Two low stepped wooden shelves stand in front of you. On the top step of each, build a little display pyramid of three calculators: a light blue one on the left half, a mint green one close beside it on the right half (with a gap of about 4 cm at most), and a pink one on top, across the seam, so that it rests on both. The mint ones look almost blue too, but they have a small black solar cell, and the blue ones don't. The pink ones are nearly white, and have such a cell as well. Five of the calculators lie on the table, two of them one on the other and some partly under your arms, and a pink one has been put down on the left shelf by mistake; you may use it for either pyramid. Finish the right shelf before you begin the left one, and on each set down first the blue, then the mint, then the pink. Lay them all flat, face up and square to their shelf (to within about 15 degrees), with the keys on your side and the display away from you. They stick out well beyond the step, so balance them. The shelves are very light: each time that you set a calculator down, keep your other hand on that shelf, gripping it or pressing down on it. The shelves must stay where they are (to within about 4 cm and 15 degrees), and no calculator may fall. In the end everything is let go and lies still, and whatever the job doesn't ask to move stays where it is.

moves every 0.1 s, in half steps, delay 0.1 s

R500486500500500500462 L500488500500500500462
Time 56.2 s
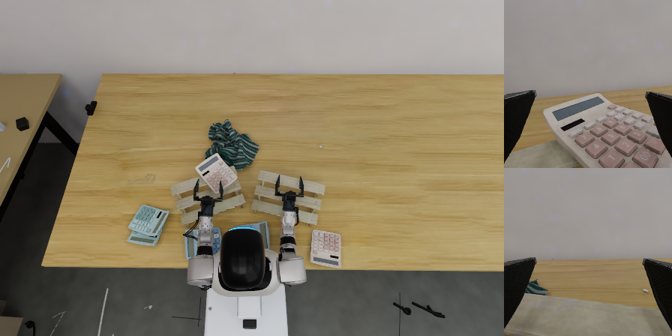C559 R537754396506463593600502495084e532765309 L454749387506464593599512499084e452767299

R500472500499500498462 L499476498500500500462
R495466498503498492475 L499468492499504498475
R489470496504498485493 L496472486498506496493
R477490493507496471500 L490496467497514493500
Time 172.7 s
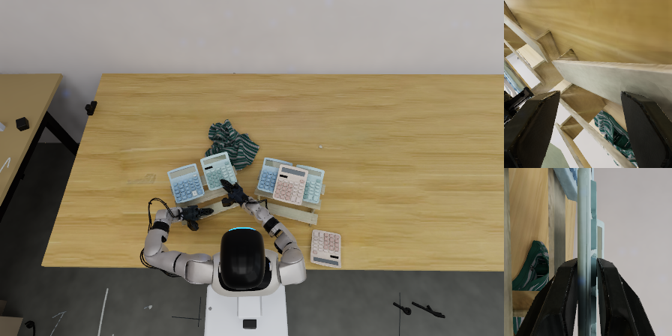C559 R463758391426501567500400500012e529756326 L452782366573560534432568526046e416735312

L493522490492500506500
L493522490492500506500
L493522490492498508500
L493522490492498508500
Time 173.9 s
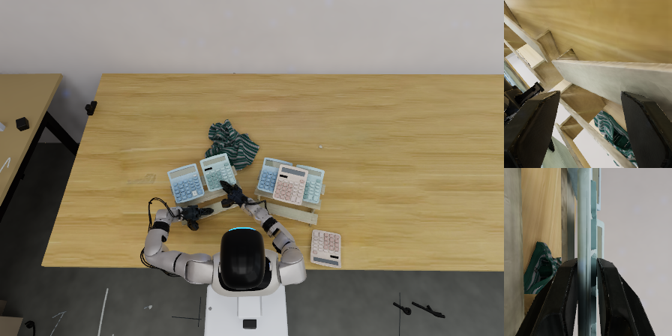C559 R463762392426500567500400500012e527755327 L452782366573560534432569526046e416735312

R496516500 L493520490494498507500
R496512500 L493520490492498506500
R497506499 L493520488492498506500
L493520488492500506500
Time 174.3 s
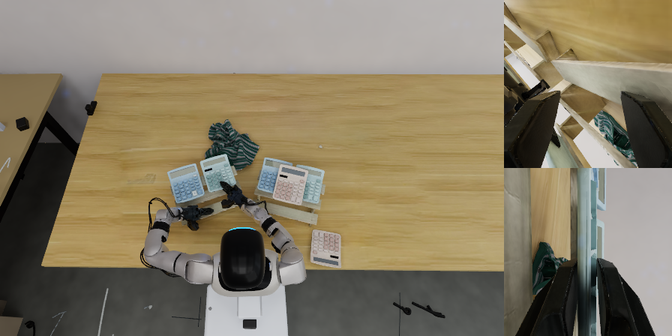C559 R462764392426500567500400500012e526755327 L452782366572560534431568526046e416735312

L493520490493500505500
L493520488493500505500
L493520490493500505500
L493520490492498506500
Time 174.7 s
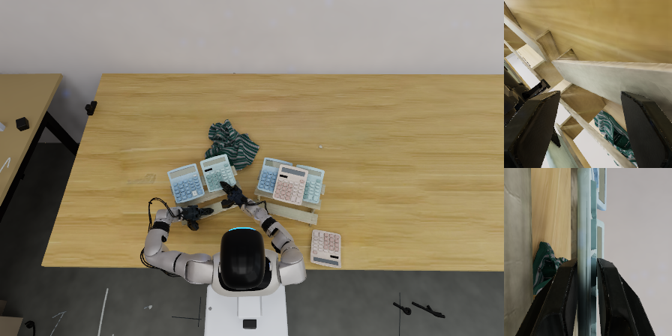C559 R462764392426500567500400500012e526755327 L452782366573560534432568526046e416735312

L493520490492498506500
L493520490492498508500
L495520489492500506500
L494520487493500505500
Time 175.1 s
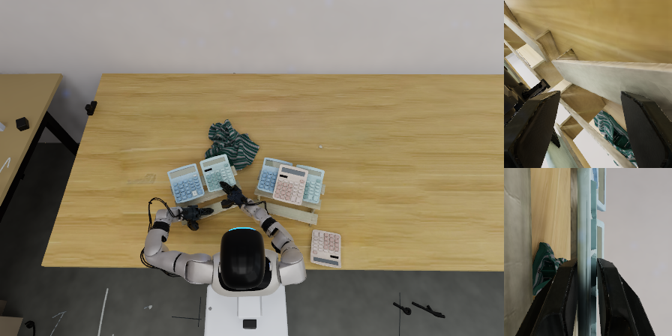C559 R462764392426500567500400500012e526755327 L452782366573560534432568525046e416735312

L493520488493500505500
L493520490494500507500
L493522488492500508500
L493520490492500508500
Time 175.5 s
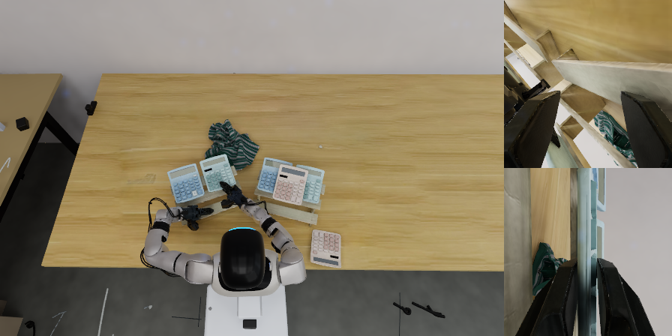C559 R462764392426499567500400500012e526755327 L452782366573560534432569526046e416735312

R500502500500498500534 L493520490492498508500
R500502500500498500534 L493520490493498505500
R500506500499498498527 L493520490493498505500
R501504502499500498508 L493520488493500505500
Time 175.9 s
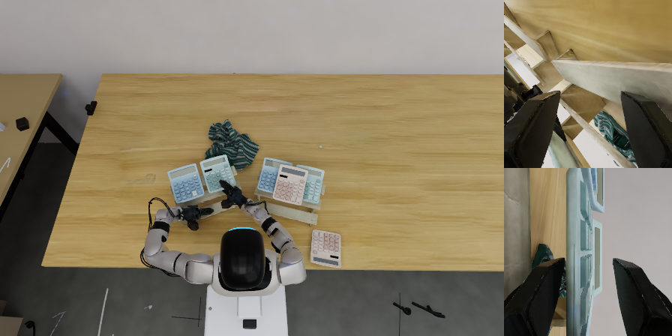C559 R462764392426499567501400499041e526755327 L452782366573560534432568526045e416735312

L494520487492500506500
L494520487492500506500
L493520488492498506500
R514500487 L493520490493498505500
R528500475 L493520490493500505500
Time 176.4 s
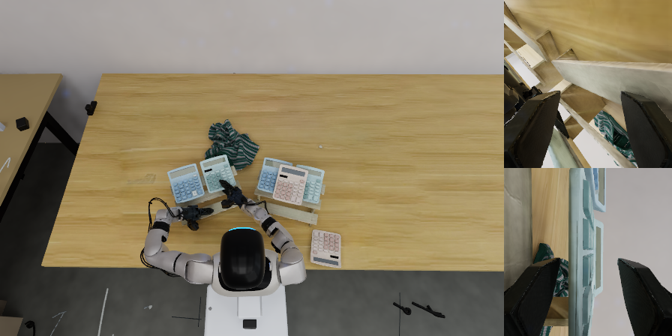C559 R462765392425500567500400500045e528756326 L452782366573560534432568526045e416735312

R547498458 L493520488493500505500
R555496452501502502500 L493520488492500506500
R555492452 L493520490492498508500
R560490456500510504500 L493514490492498508500
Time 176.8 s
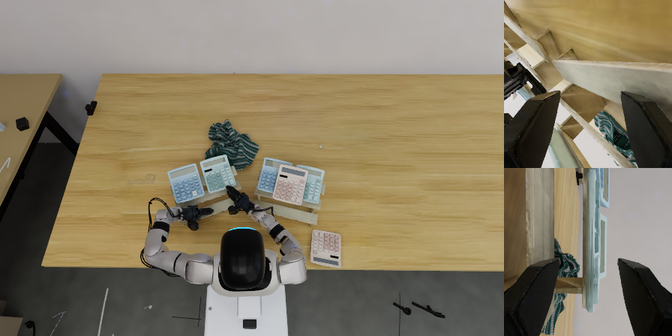C559 R470766385425501567500400501045e535760320 L452782366573560534432569526045e416735312

R569494463498516505500 L495506489492498508500
R568498470496520506500 L493502488493500505500
R570498471497520503500 L493486488493500503500
R574502470495522504500 L496472491
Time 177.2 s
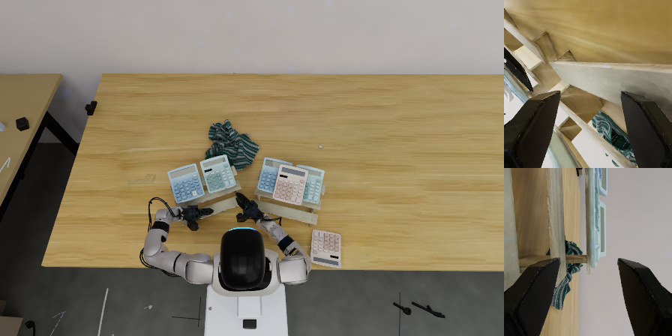C559 R481767378431501572502400503045e543763309 L451783366571562533430567524046e416734312

R581504467495524502500 L500458496
R579504466495524502500 L508450503
R580504463494524501500 L510450507506502493500
R577504462494524501500 L511456504504502494500
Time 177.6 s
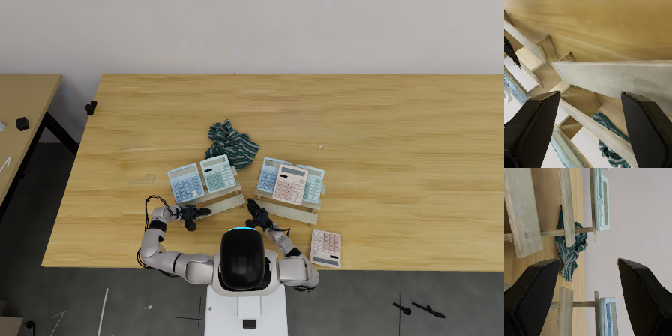C559 R495769370442504581505400508045e549763296 L450778363569565531428566521046e415731311

R576504460494524501500 L512468503506502493500
R578504459494524501500 L513476501505504491500
R577504457493524499500 L515484500504506489500
R575506456493524499500 L518488496503506488500
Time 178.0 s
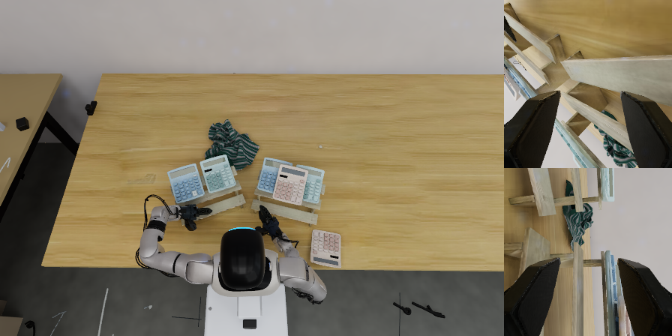C559 R508770363453509588506401513045e553759284 L451775363572563529431569523046e414730310

R574506455491524500500 L518494492503508488500
R573506453490524498500 L521496489504510485500
R572506451490524498500 L523496488504510485500
R572506449489524496500 L523496488504510483500
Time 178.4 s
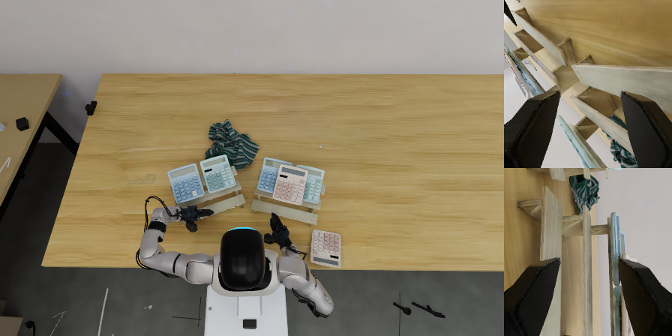C559 R518772356464513592507402517045e556754274 L454776361577558527436572525046e414731310

R570508450489522496500 L523494488504510483500
R571508447489522496500 L522492486504510483500
R570508445489524494500 L520492485504510485500
R567508444487524495500 L520492485504510485500
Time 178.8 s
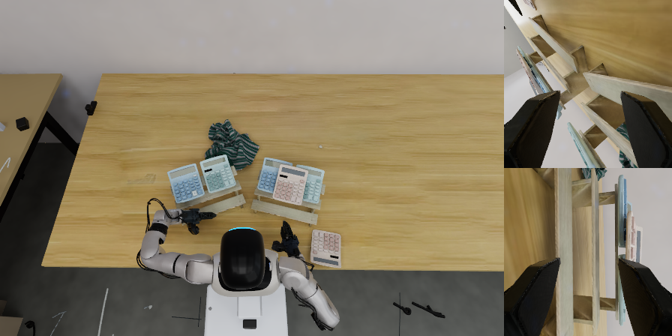C559 R530773348477520595507403522045e557746265 L457776358582552523444577529046e415733309

R565508443489522494500 L521490484504510485500
R566508441486522493500 L521488484504510483500
R563510440486522493500 L521488484502510484500
R562508438485522491500 L521486484502512484500
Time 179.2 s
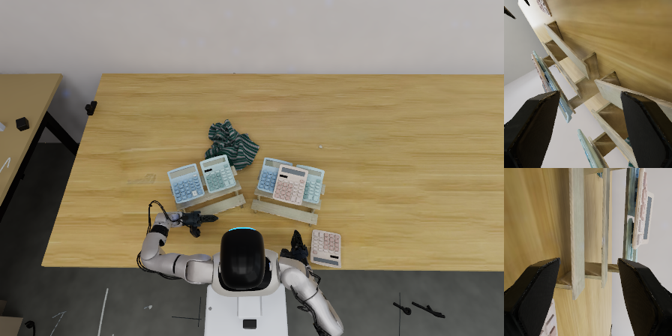C559 R540775339491527596508404527045e556737258 L460775355587545519451581532046e415734308

R563510435483522492500 L521486482504512483500
R560510437483520492500 L520486480504510485500
R560510437483520492500 L520484480504510485500
R562512432483522490500 L520482480504510483500
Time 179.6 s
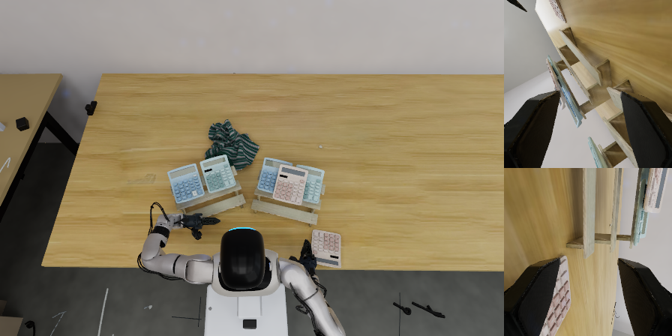C559 R550776329504534594508406533045e554728253 L463774351592537514460585534046e415735308

R559514431481522491500e479454481 L517482484504510485500
R554512435482520493500 L516484482503510486500
R549510442483516492500 L515482485503508486500
R542510447484514494500 L513484485501508488500
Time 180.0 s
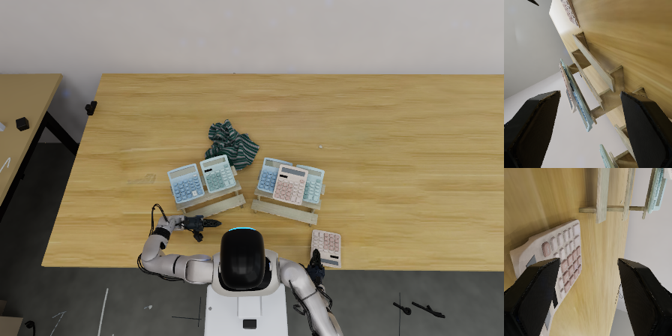C559 R559777320516540590509408539045e551722250 L465772348595531510468587537046e415735307

R536510452487512495500 L513486490502506490500
R531508456487512495500 L511488491503506492500
R525508463488510497500 L508490494503504492500
R521506467489508496500 L507490495503504492500
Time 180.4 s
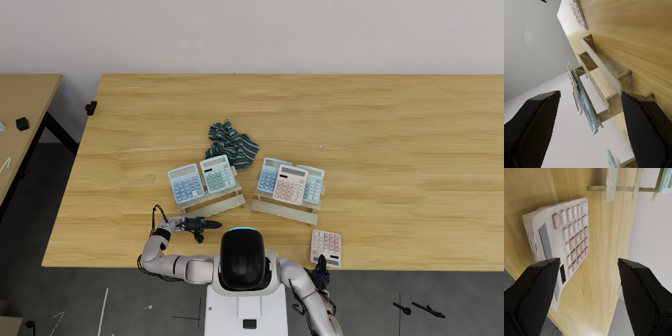C559 R564778315522543588509410542045e551719250 L466771347596527507472588538046e415736307

R521506467489506496500 L507490495501504493500
R520506465489506496500 L507490495502504495500e497490503
R520508465488508497500 L507490495502502495500e497490503
R518508466488508497500 L507488497501502493500
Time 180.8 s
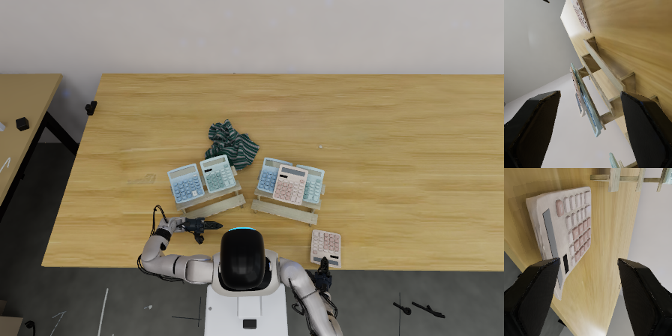C559 R566778313525544586509410543045e550718250 L467771346597525506474589538046e415736307

R517506469488506497500 L507488497501502493500
R514506472490504498500 L504490498
R509506476490504498500 L504490500
R506504478492502497500 L503490503
